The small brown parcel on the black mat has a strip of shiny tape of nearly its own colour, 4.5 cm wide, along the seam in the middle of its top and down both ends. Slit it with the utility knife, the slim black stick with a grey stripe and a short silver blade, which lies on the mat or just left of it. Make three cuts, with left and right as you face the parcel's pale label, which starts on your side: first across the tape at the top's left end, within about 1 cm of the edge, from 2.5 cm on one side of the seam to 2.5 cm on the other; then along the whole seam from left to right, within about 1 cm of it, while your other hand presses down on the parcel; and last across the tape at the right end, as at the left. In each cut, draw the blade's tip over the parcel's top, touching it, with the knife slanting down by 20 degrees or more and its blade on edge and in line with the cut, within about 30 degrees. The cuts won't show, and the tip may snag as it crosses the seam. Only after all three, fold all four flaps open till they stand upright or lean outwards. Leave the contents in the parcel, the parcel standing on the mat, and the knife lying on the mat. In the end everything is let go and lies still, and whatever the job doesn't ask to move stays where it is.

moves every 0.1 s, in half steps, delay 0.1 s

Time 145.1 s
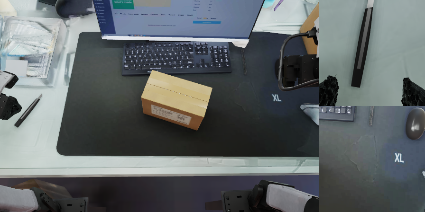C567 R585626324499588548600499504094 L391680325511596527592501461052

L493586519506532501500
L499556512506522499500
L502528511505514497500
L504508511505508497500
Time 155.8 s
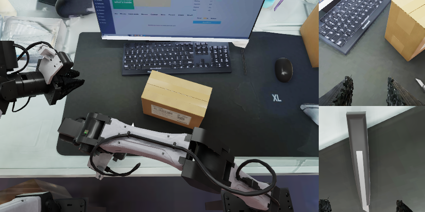C567 R473691296509597524412497548052 L452646331569557546554503416029

R505520497499496496500 L499500496
R504516499 L499502496
R504510499 L499502496
R507508497 L499504498
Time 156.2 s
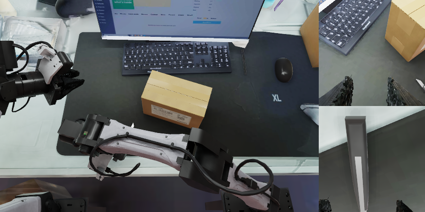C567 R473693296510597524411497546052 L452646331569556546554504416029

R509506498 L499506498
R506504499 L499508498
L499508498
L499508498
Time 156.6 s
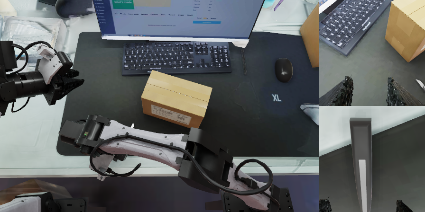C567 R473694296511597524411499546052 L452645331569556546554504416029

L499508498
L498506500
hold
hold
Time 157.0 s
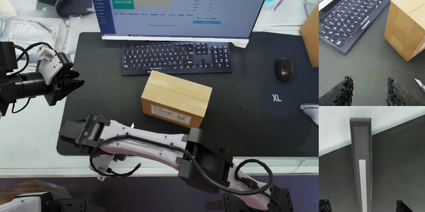C567 R473694296511597524411499546052 L452646331569556546554503416029

hold
R503512505500498500490
R504528507500496500490
R504536509500496500494
R498536510
R491530510
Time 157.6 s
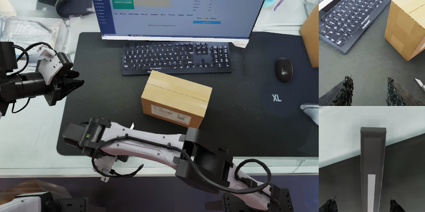C567 R475698295512596523410501544043 L452646331568557546554503416029

R491530510
R494522509
R496516509
R498512508
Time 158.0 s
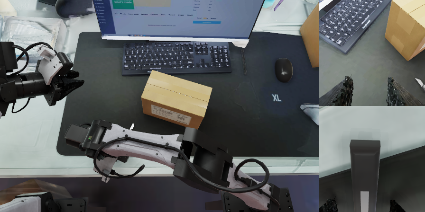C567 R474701296510597524410499543043 L452646331568557546554503416029

R501510506
R503510507
R503510505
R505508505
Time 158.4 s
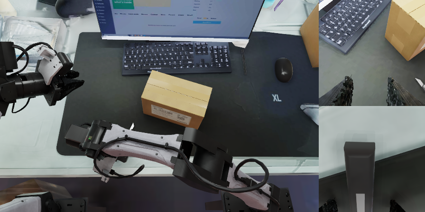C567 R473702296509597524410498543043 L452646331568557546554503416029

R503506505
R503506505
R503506505
R503506505
R503506505
R503506505
R503506503
R503506505
R503506505
R503506503
R503506503499500498460 L502500500500502500470
R503506505499500498460 L500500500500502500470
R501506504500500500478 L500500500500502500489
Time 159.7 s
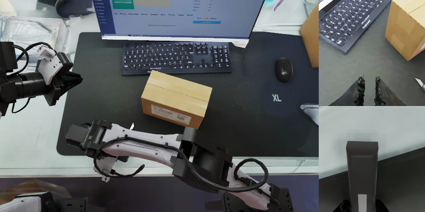C567 R474702296510597524410499543018 L452646331568557546554503416006

R502504500500500498485
R502506500500500498485
R502506500500500498485
R502504500
R502506500
R495464505501502504490
R490424508504504511490
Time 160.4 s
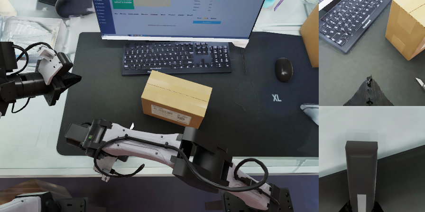C567 R474702296510597524410498543015 L452646331568557546554503416000

R499404504500518518490
R507388496494530525490 L502496500
R508368481490548541490 L502494500
R504346474487564556490 L502494500
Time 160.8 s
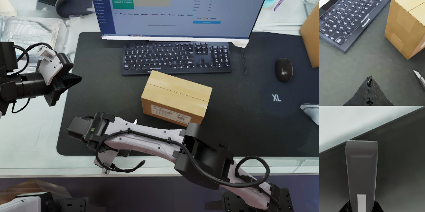C567 R476699300510597523414497551015 L452647331568557546554503416000

R507338471482576566490 L502494500
R502342474481582572490 L502494500
R503352478476586575490 L502494500
R503358480474586574490 L502494500
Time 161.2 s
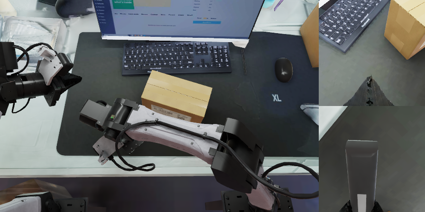C567 R481684299495599516439484578015 L452647331568557545554503416000

R501358488471584578490 L502496500
R499354494471584579490
R500352502469582581490
R501350506466580582490
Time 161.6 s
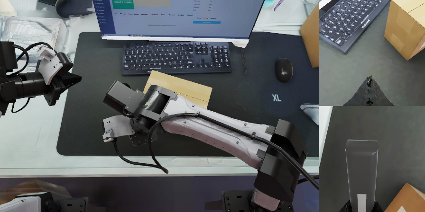C567 R487672301476596511483484597015 L452646331569557546554503416000

R502352517466574584490
R505354522464572584490
R506356534463568586490
R504358542465564588490
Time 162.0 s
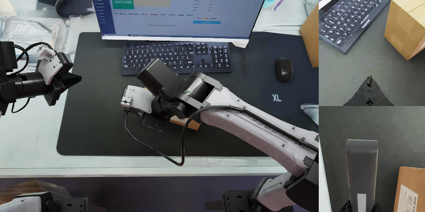C567 R493660308454588512528501596015 L452646331569557546554503416000

R504364552464558592490
R502366560463554594490
R497380575461548594490 L527504492500486500500
R490390586461544594490 L553508484498474501500
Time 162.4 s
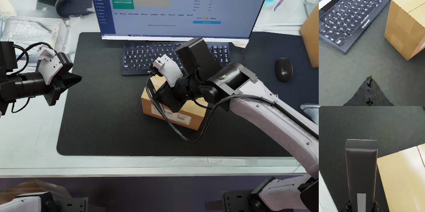C567 R501654322435574517558533575015 L452646331568557546554503416000

R485400597463536594490 L584516475500456502500
R482412605463528594490 L591518478500440502500
R476422611472518584490 L589520490500424502500
R472420611482510576490 L581518505500412500500
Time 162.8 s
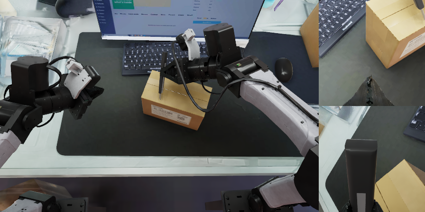C567 R506652342419553525558569544015 L470649321563560549560501420000

R464418576498500561490 L574520517502408499500
R458414546509494547490 L563520527505406497500
R454408504523492534490 L555528546506410499500
R452408470527490527490 L554518558511418498500
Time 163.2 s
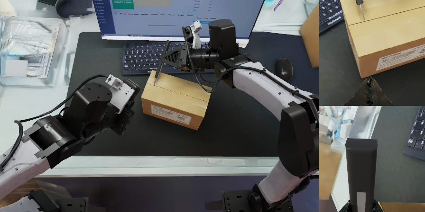C567 R505657355412539527546585526015 L489656316546566560579501439000

R453420448526490522490 L554498568518428494500
R452428433522490520490 L556492567519438490500
R456424442523490516490 L541500561518450492500
R462428454520490513490 L530508556516460493500
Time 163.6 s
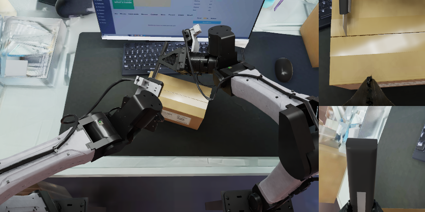C567 R503657352410533529541587529015 L501661322527567569592503461000

R469434468518490510490 L511514548516470493500
R473436473516492510490 L503514540515476495500
R475436474516492510490 L499510533515482495500
R475436474516492510490 L496512528515484497500
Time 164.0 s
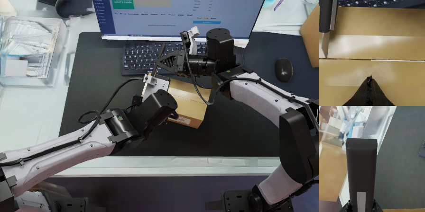C567 R502656350409532528540587530015 L504665327522566572595503469000

R477458474511492507490 L493518523513486499500
R486482482503492505490 L488528518512486501500
R499488498503496505490 L484526515510488502500
R503490503 L481526512509488504500
